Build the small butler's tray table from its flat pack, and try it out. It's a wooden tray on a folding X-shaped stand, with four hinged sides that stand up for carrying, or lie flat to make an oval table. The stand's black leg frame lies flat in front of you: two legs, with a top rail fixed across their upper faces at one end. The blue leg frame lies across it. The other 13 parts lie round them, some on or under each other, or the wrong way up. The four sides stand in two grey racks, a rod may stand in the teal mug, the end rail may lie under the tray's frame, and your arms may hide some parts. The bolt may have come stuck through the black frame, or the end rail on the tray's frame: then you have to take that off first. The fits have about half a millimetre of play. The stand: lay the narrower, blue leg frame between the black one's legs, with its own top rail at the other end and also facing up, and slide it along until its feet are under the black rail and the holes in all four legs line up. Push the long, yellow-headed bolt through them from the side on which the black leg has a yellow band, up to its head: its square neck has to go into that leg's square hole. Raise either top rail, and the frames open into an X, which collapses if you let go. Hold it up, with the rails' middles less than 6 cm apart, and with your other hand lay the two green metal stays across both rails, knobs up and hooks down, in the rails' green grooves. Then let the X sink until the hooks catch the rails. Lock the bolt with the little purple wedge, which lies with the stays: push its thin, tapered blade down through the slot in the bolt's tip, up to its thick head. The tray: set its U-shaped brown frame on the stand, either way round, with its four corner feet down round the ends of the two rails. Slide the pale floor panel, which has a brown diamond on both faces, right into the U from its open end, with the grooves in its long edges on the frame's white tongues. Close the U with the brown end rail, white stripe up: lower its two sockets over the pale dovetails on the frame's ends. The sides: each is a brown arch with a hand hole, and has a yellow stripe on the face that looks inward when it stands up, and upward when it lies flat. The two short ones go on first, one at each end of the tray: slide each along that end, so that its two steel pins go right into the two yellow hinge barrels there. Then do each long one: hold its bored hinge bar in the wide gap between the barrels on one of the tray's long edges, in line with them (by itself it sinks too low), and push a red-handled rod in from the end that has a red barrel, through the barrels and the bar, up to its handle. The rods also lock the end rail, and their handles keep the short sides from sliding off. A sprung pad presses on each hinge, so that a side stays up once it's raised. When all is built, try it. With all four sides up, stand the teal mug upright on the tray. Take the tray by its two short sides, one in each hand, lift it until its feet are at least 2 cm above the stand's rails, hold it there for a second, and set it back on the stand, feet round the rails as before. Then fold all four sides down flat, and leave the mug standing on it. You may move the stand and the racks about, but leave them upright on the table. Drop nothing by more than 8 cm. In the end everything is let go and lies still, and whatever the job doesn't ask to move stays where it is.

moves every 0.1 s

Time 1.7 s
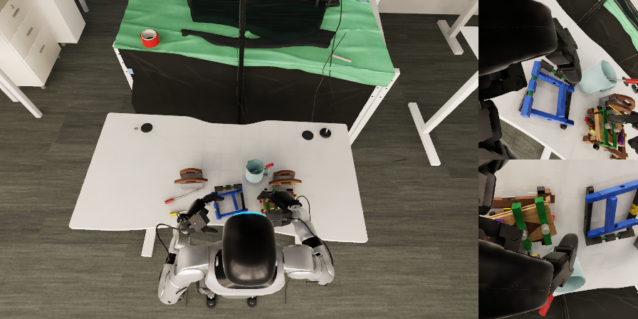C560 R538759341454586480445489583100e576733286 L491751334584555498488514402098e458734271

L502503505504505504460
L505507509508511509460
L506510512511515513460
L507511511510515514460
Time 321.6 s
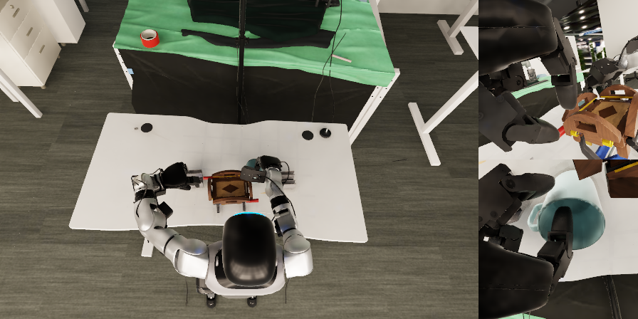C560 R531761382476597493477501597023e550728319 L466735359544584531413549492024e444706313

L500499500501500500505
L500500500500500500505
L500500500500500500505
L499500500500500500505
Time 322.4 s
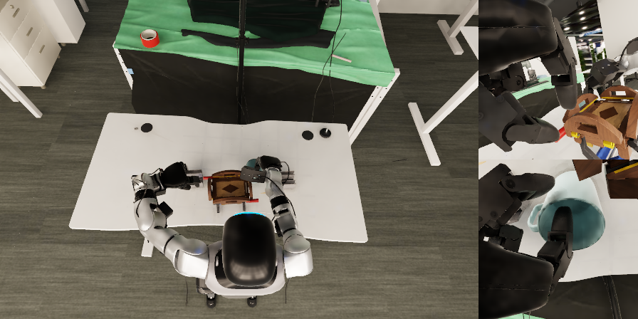C560 R531761382476597493477502597020e550728319 L466735359544584531413549492024e444706313

R500500501501500500476 L500501499500500500505
R500500500501500500484 L501500500500500500505
L501499500500500500505
L501499500500500499505
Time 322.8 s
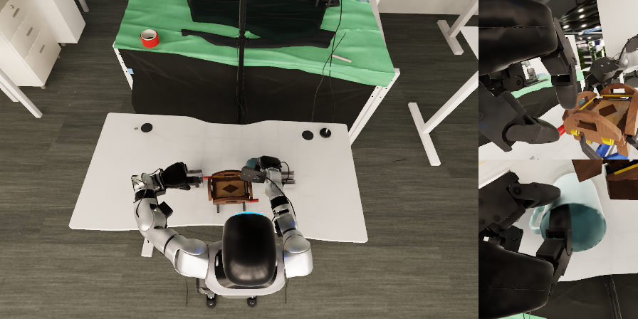C560 R531761381476597493477501597003e550728319 L466735359543585531412548492024e444706313

L501498500501500499505
L501499500501500499505
L500499500500500499505
L499501500500499500505
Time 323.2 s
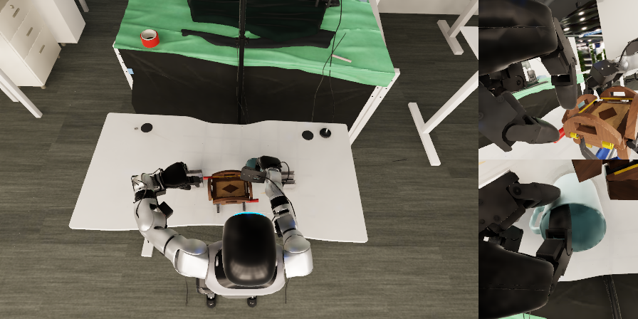C560 R531761381476597493477501597003e550728319 L467735359545584531413549492024e444706313

L499501500500500501505
L500501500500500501505
L500499500500500500505
L500499501500500500505
R500489500 L500499501500500500505
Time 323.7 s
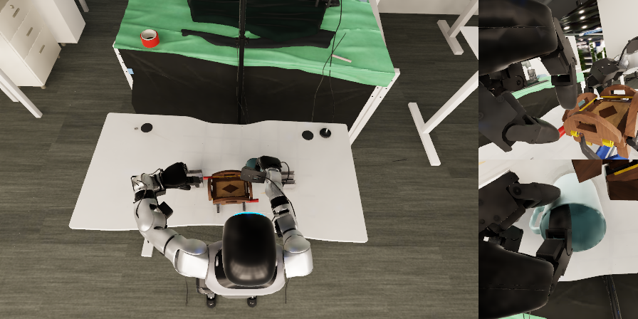C560 R531761381475597493477501597003e550728319 L466735359544584531413549492024e444706313

R500479500 L500500500500500500505
R501467500 L500502499499500500505
R503462501 L500502499500500500505
R502449501501500499500 L500501499500500500505
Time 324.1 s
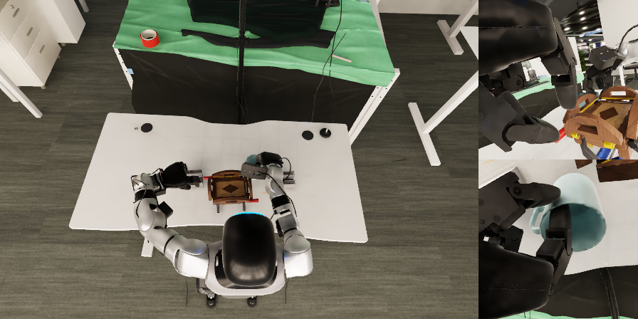C560 R530750381475596492476502597003e551727320 L466735359544584531413549492024e444706313

R500439500 L500501499500500500505
R501433499501499499500 L500500501500500500505
R501433498 L500499501500500500505
R498436494500496500500 L500500500500500500505
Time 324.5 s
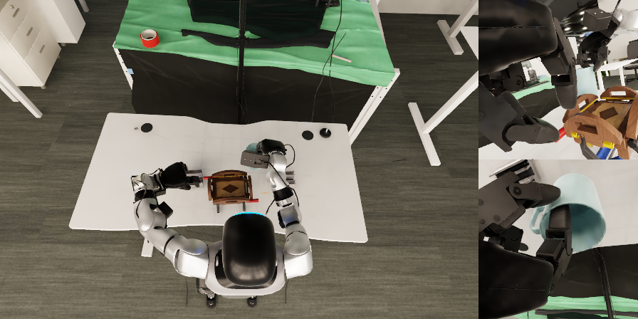C560 R529728381476597493473501596003e552721325 L466735359544584531413549492024e444706313

R494440490499493500500 L500501500500500501505
R488459483499486500500 L500500500500500500505
R484475478499481501500 L500500500500500500505
R481489474499478501500 L500499500500500499505
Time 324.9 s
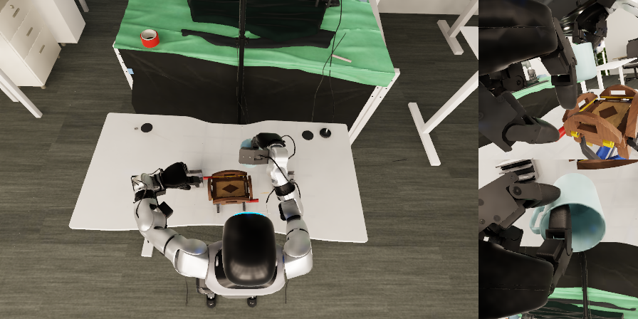C560 R525714375478597488456501590003e553715329 L466735359544584531413549492024e444706313

R480493474500478500500 L500500500500500500505
R480497474500478500500 L500500500500500500505
R478499474500477500500 L500501500500500501505
R479499475500478500500 L500500500500500500505
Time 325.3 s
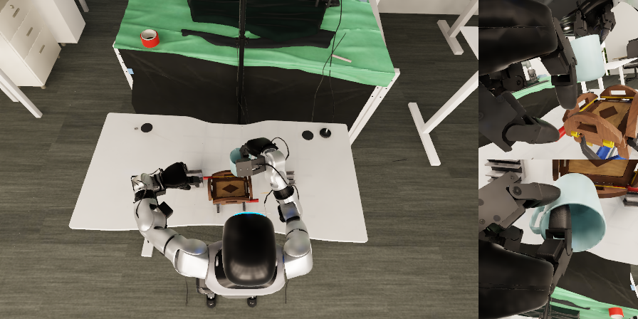C560 R517713366482597483434501575003e552717328 L466735359544584531413548492024e444706313

R481499478499481500500 L500500500500500500505
R486499483499485500500 L500500500500500499505
R490504488499489501500 L500500500500500500505
R493507491499492501500 L500501500500500500505
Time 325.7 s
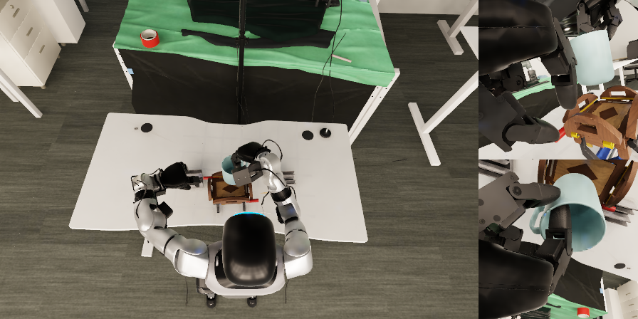C560 R512714361486597480421502562003e551718327 L466735359544584531413549492024e444706313

R494508493499494501500 L500501500500500501505
R495506496500495501500 L500500500500500500505
R496505496500496501500 L500500500500500500505
R496505497500496501500 L501499500500500499505
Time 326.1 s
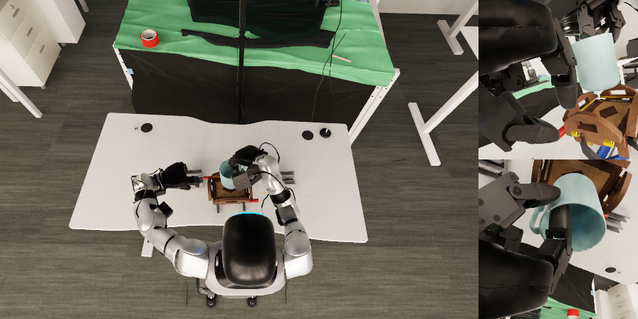C560 R511717359488597479418502557003e551719326 L466735359544584531413548492024e444706313

R496505496499497501500 L500499500500500500505
R496505497499497501500 L500500500500500500505
R498503498e504500500 L500500500500500500505
L500499500500500499505
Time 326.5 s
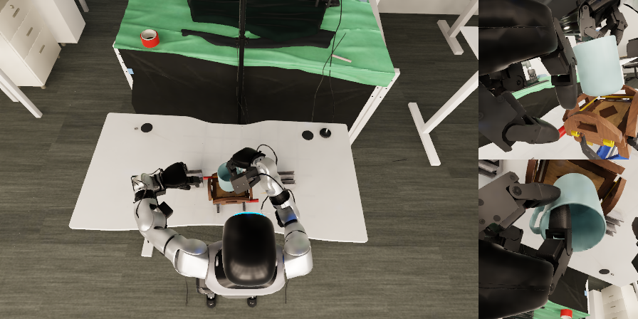C560 R510718358489597478416502554003e551720326 L466735359544584531413548492024e444706313

L500499500500500499505
R500498502 L500500500500500500505
R501498502 L500501500500500501505
R501498502 L500501500500500501505
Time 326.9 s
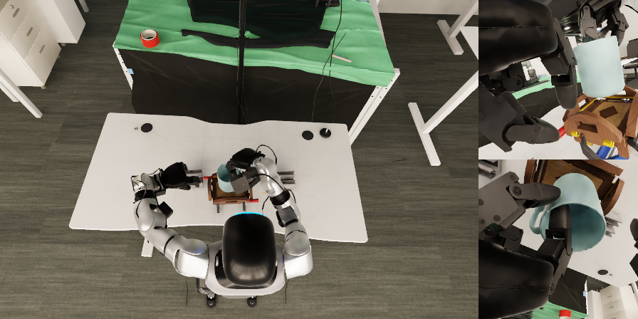C560 R509718357488597478415502553003e551720326 L466735359544584531413548492024e444706313

R501499502 L501499500500500500505
L501499500500500499505
L500499500500500499505
L500500500500500500505
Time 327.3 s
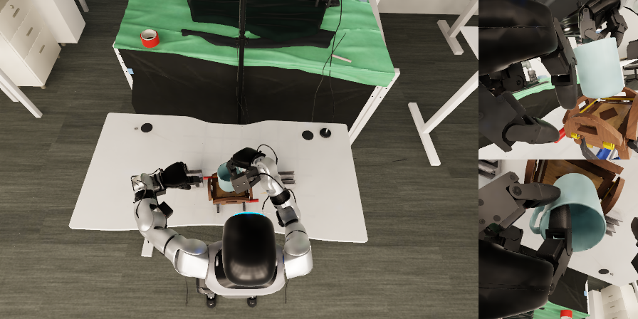C560 R509718358487597478416502554003e551720326 L467735359545584532413549492024e444706313

L499502500500500501505
L499502500500500501505
L500501500500500501505
L500501499499500500505
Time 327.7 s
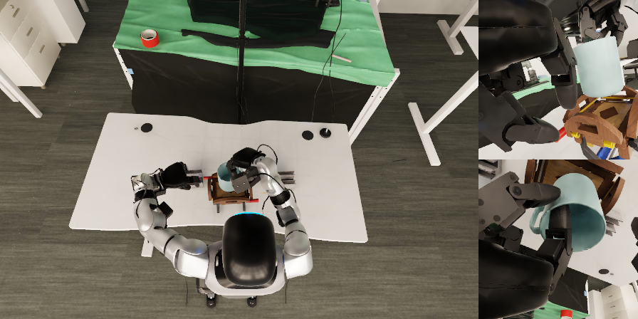C560 R510718358487597478416502554003e551720326 L466735359544584531413548492024e444706313

L500500499500500500505
L501499500500500499505
L501498501500500499505
L500498501500500499505
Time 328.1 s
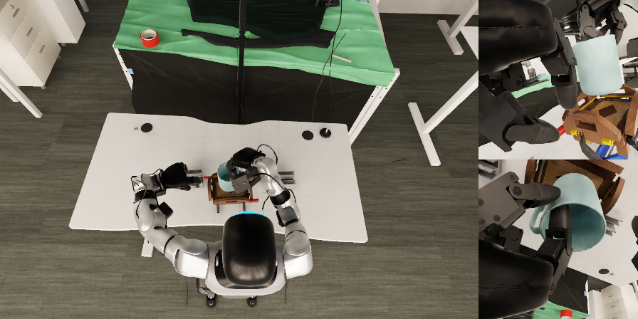C560 R510718358487597478416502554003e551720326 L466735359544584531413549492024e444706313

L500498501501500499505
L500500500500500501505
L499501500500500501505
L499500500500500500505
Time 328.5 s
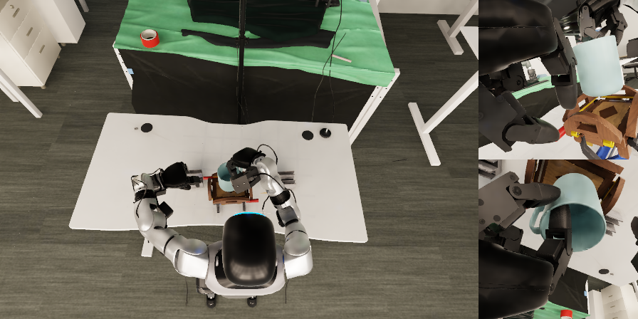C560 R510718358487597478416502554003e551720326 L467735359544584531413549492024e444706313

L500500500500500500505
L499502500500500501505
L499501500500500501505
L500500500500500500505
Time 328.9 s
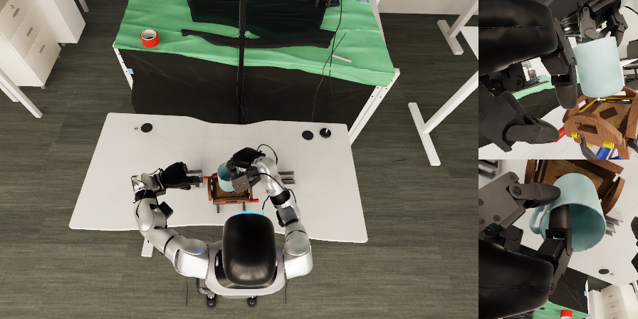C560 R510718358487597478416502554003e551720326 L466735359544584531413549492024e444706313

L500500500500500501505
L500500500500500500505
L500499500500500499505
L500499500500500499505
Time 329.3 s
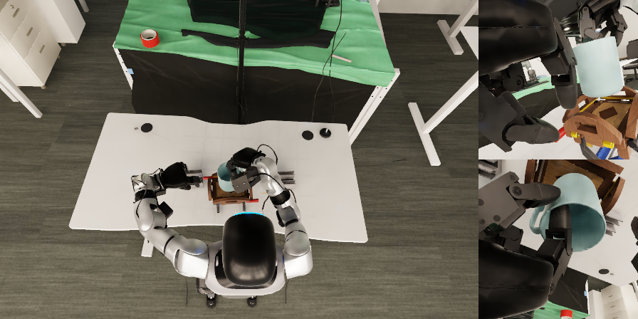C560 R510718358487597478416502554003e551720326 L466735359545584531413549492024e444706313

L500500500500500500505
L500500500500500501505
L500500500500500501505
L500499500500500500505
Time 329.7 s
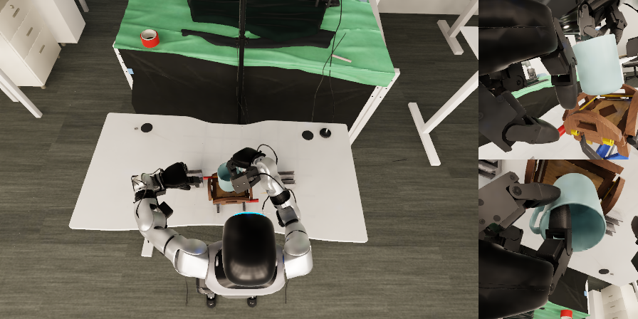C560 R510718358487597478416502554003e551720326 L466736359543585531412548492024e444706313

L501499500500500499505
L501499500500500499505
L501499500500500499505
L500499500500500499505
L500500500500500500505
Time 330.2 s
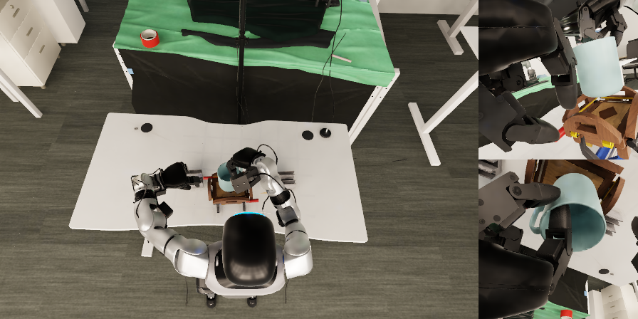C560 R510718358487597478416502554003e551720326 L467735359544584531413549492024e444706313

L500501500500500500505
L500501500500500501505
L500501500500500501505
L500500500500500500505
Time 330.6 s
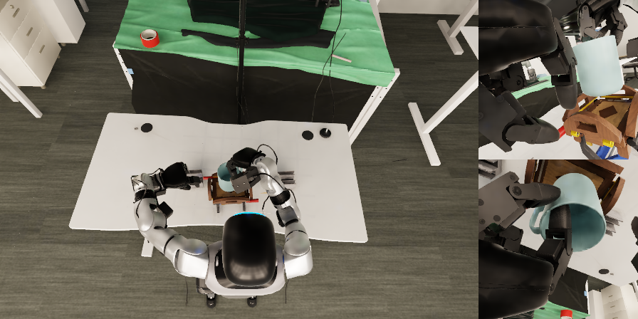C560 R510718358487597478416502554003e551720326 L466735359544585531413548492024e444706313

L500500500500500499505
L500500500500500499505
L499502500500500501505
L499502500500500501505
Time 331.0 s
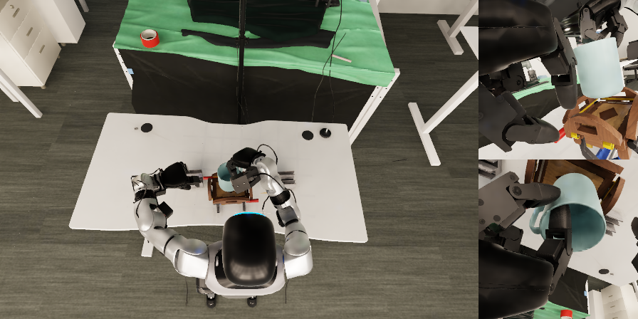C560 R510718358487597478416502554003e551720326 L466735359545584531413549492024e444706313

L500501500500500501505
L500501500500500501505
L500500500500500500505
L501499500500500499505
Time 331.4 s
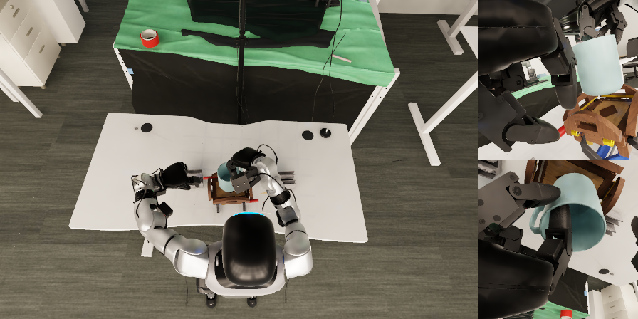C560 R510718358487597478416502554003e551720326 L466735359544584531413548492024e444706313

L500499500500500499505
R500503500 L500500500500500500505
R501506500 L500500500500500500505
R501509500 L500500500500500500505
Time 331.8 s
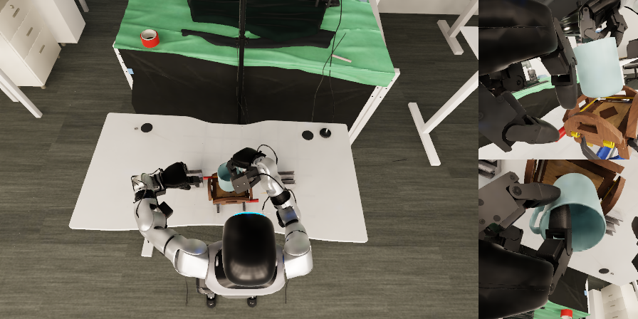C560 R510719358487597478416501554003e551720325 L466735359544584531413549492024e444706313

R501510499 L500500500500500500505
R501507499 L500500500500500500505
R501507499 L500500500500500500505
R501508499 L500500500500500500505
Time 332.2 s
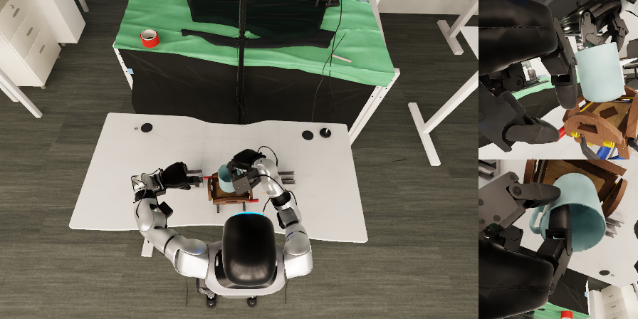C560 R510721358487597478416501554003e552722324 L466735359544584531413549492024e444706313

R501510499 L500500500500500500505
R501510499 L500500500500500500505
R501507499 L500500500500500500505
R501508499501500500500 L500500500500500500505
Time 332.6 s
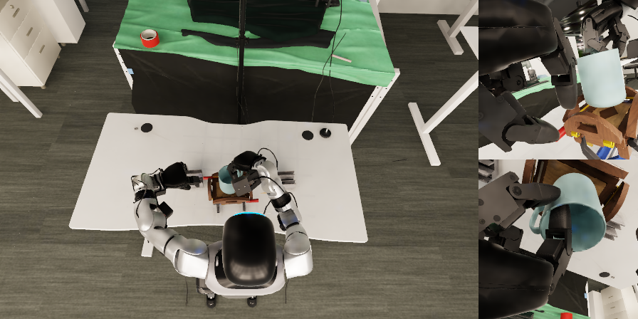C560 R510724358487597478416501554003e553723323 L466735359544584531413549492024e444706313

R501509499 L500500500500500500505
R501510498 L500500500500500500505
R500509499 L500500500500500500505
R500508499 L500500500500500500505
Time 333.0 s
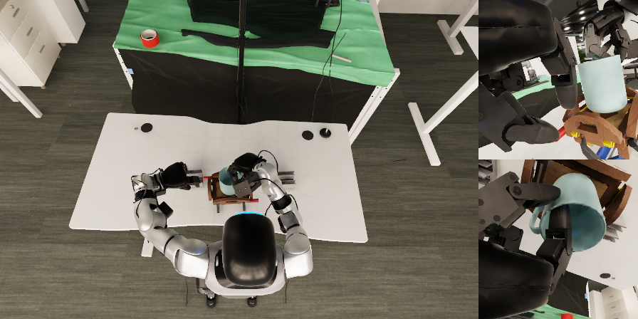C560 R511726358486597478416500554003e553725322 L466735359544584531413549492024e444706313

R500508499 L500500500500500500505
R501508499
R501508499
R500507499
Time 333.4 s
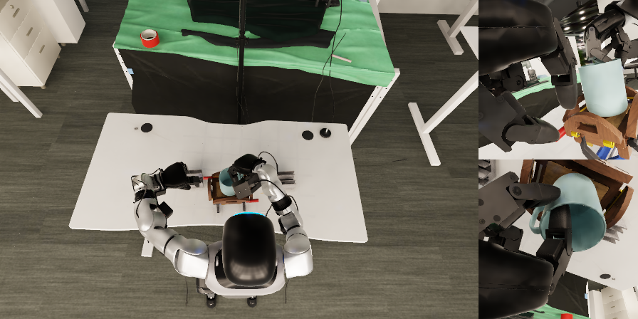C560 R511728357486597479416500554003e554725321 L466735359544584531413549492024e444706313

R500507499
R500506499
R500504499
R500503499
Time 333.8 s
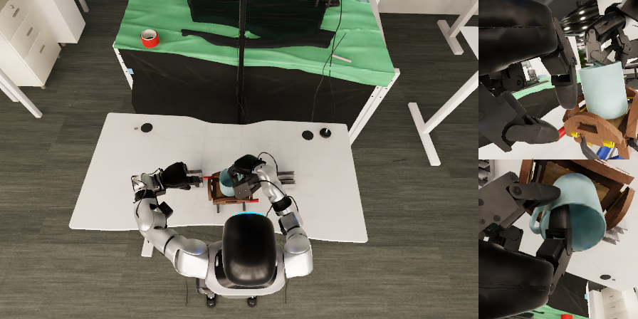C560 R511729357486597479416500554003e554726321 L466735359544584531413549492024e444706313

R500503499
R500503499
R500503499
hold
hold
hold
R500500500
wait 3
R500500500500500500531 L506500501
R500500500500500500531 L513500501
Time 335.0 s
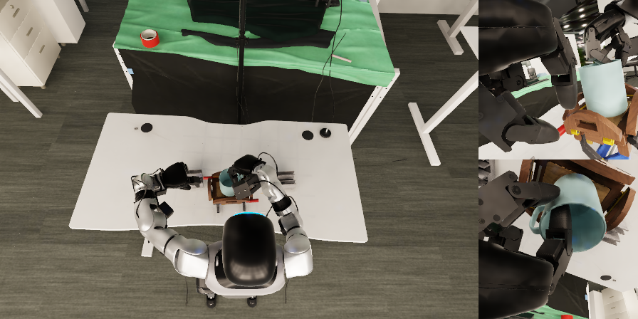C560 R511730358487597479416501554009e554726321 L467736359543585531412547492024e444707313

R500500500500500500525 L519498502
R500499500500500501516 L519496503
R500492500500500501511 L519496504502499499500
R500485500500500501508 L519496504
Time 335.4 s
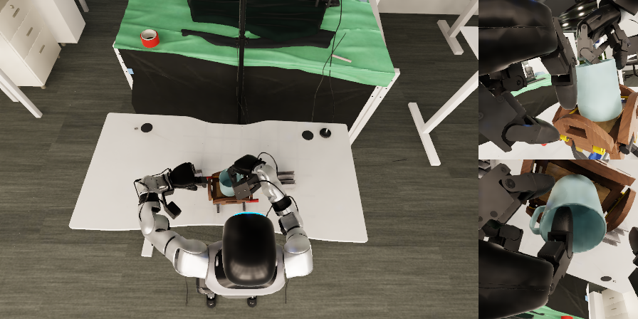C560 R511729358487597478416501554023e554725321 L473737359542586530412546491024e445710312

R500475500501500501507 L519495504e499503497
R500470500502500501506 L519495505e499500498
R503471501509497502505 L513498502
R505474502515495503505 L509498501
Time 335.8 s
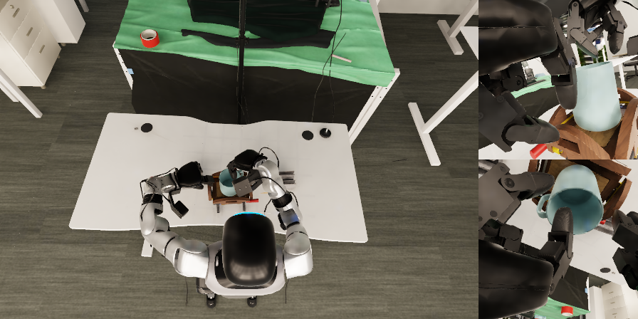C560 R511720358487598484415498553025e554722324 L478736360542585531412547492024e445711311

R508483502520493504505 L503498500
R508489503523492504505 L501498500
R508494503523492504505
R507494503524492504500
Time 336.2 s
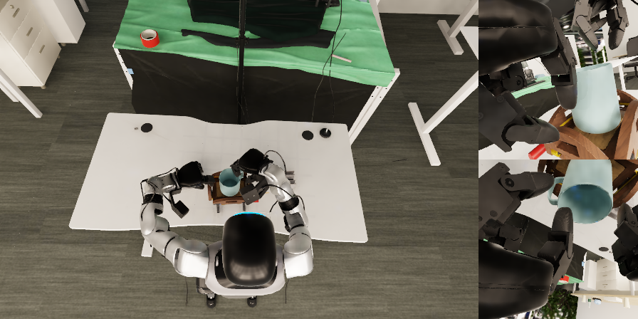C560 R514718359484599507411483543025e559724321 L479736360543585531412547492024e445711311

R507494503524492505500
R508494503524492504500
R508494503523492504500
R508495503523492504500
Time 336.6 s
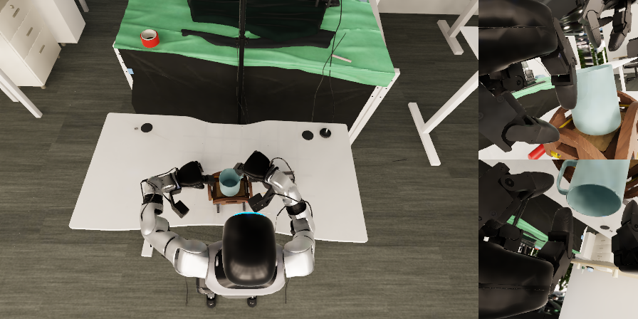C560 R517717359478593531409470528025e564726317 L479735360543584532413548492024e445711311

R508495503524492504500
R509495503524492504500
R509497503524492504500
R509500503523492504500
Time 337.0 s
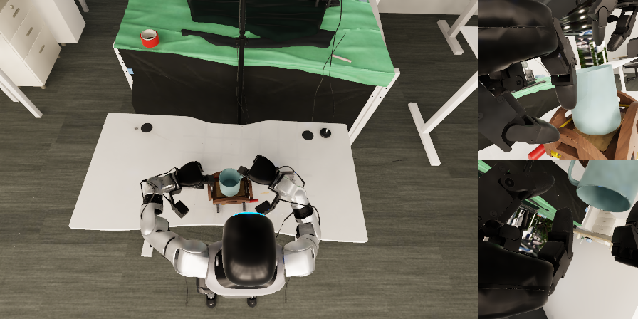C560 R520716360470579553409460508025e569727313 L479735360543584532413548492024e445711311

R510514504522493503500
R510525504521494503500
R507521503514496501500
R505519502508498500500
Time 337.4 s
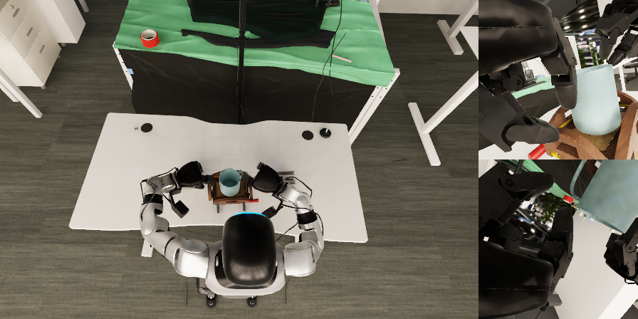C560 R522724361465566566409458494025e570730307 L479735360543584532413548492024e444711311

R502517501504499501500 Le497495500
R502521500 Le497495500
R500517500
R500514500 L503499501
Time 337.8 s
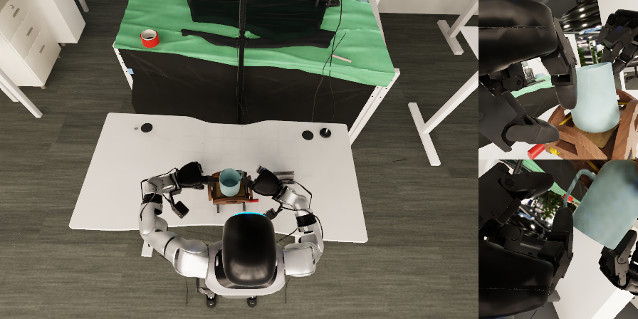C560 R523730361464565567409458492025e570732305 L479736360543585531412548491024e444710311

R500511500 L501498501
R501509500501500501500 L500498501
R501508500
R501508500
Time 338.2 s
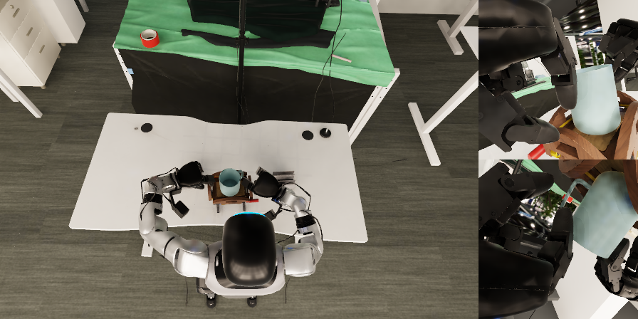C560 R523733361464564568409459491025e570732304 L479736360543584531413548492024e444710311

R500509500
R500506499
R500503499
hold
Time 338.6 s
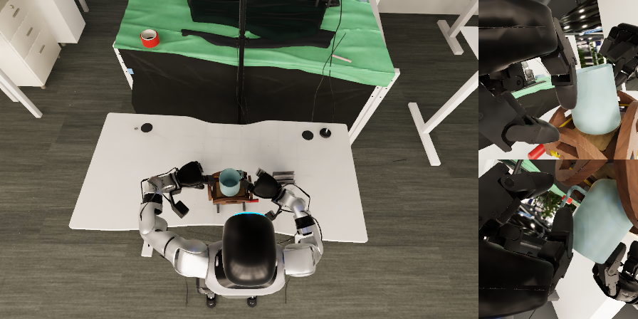C560 R523735361464564568409459491025e570733303 L479736360543584531413548492024e444710311

hold
hold
R499502502500499503500 L502504502
R497505504499499503500 L503508504
R497508505 L503512504
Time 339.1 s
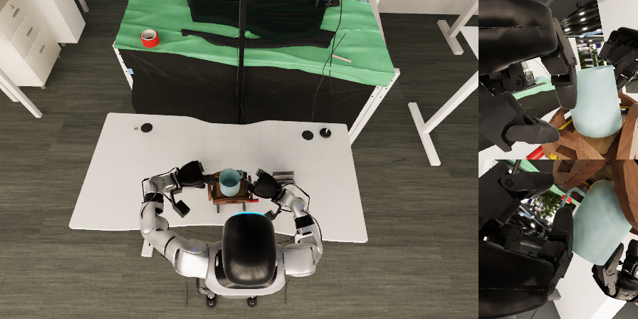C560 R522737362462564567410457491025e569733303 L480736361545584532413549492024e445710312

R496507505 L501514503499500501500
R498505503 L500510502
R498505502 L500510501
R499505501 L500511499
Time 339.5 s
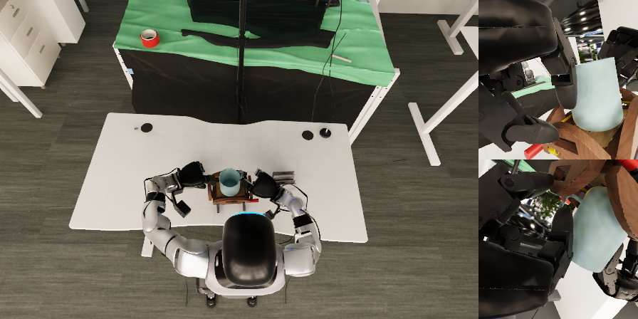C560 R522739363462564567410456491025e569733304 L480739362545583532414550492024e446711313

R499504501 L500510499
R500505500 L499511499
R500506500 L499512499
R500505500 L500511499
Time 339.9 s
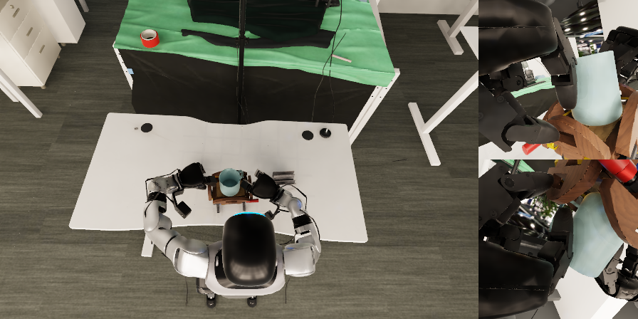C560 R522741363462564567410456491025e568733304 L480741362545583532414550492024e447712313

R499503500 L499508499
L500505499
L500504499
L500504499
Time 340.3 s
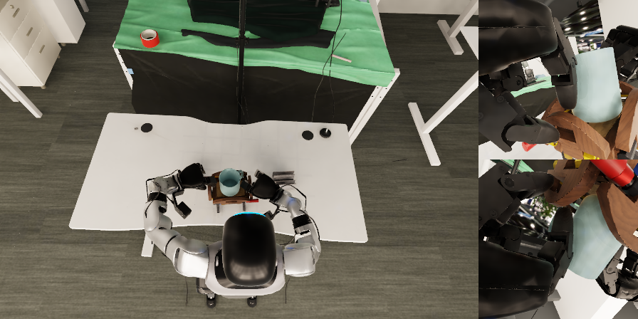C560 R522741363462564567410457491026e568733304 L480742362545583532414550492024e447712313

L500504499
L500503499
hold
hold
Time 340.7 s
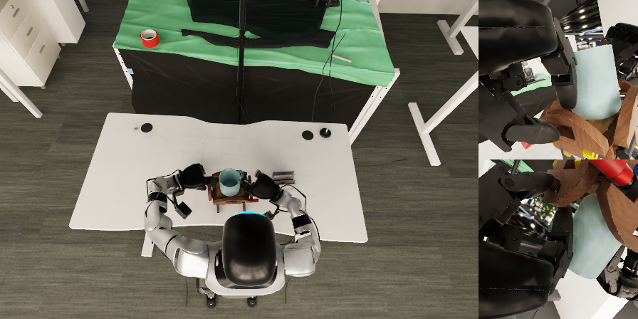C560 R521741363462564567410456491026e568733304 L480743362544584531413548492024e447712314

hold
R500500500500500501473 L500500499500500500473
R500500500500500501473 L500500500500500500473
R500500500500500501482 L500500500500500499482
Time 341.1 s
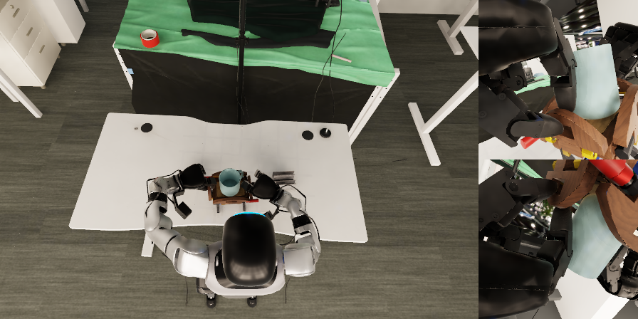C560 R521741363462563567411456491013e568733304 L480743362544584531413548492012e447712313

R500500500500500500490 L499500500499499499491
R500500500500500500490 L499500500500500500491
R500500500500500500490 L500500500500500500491
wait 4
R499498500 L501498500
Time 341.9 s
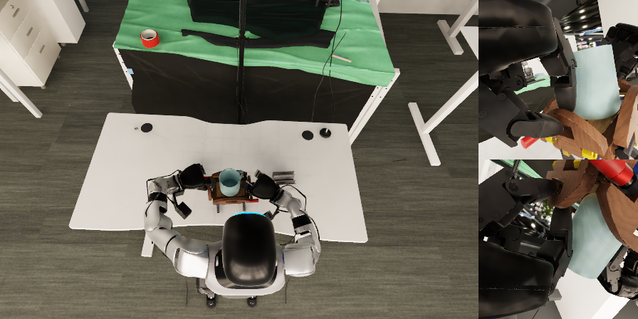C560 R521741363462563567411456491013e568733304 L480743362544584531413549492012e447712313

R498496500 L502497500
R498492500 L502492500
R498487499 L502487500
R498482500 L501482501
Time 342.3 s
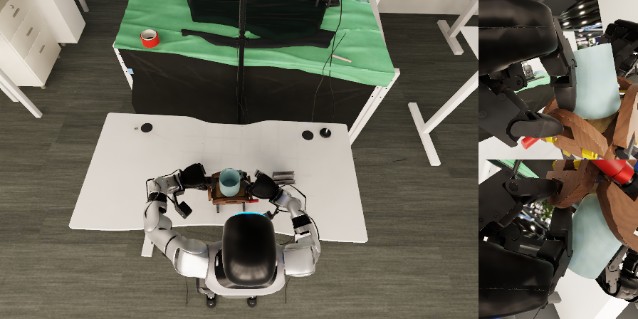C560 R521740363463565566410456493013e568733304 L480742362542586530412546491012e446712313

R499479501 L502479502501500497491
R500479501 L502479502502500497491
R500479501 L503478502502500497491
R500479501 L503477502502500497491
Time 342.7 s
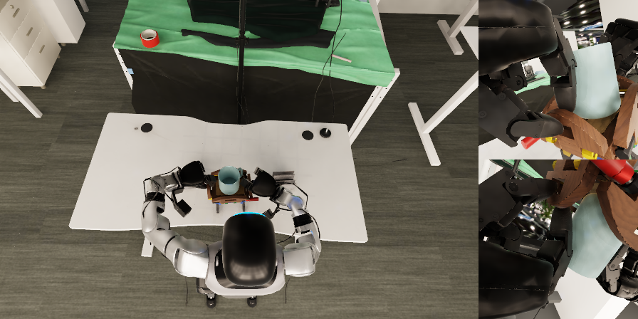C560 R521735363463565566410456492013e569733305 L480737362541586530412546490012e445711313

R500479501 L503477502502500497491
R501484501 L503481502503501497491
R500489501 L503486502503501497491
R500492501 L503491502502500497491
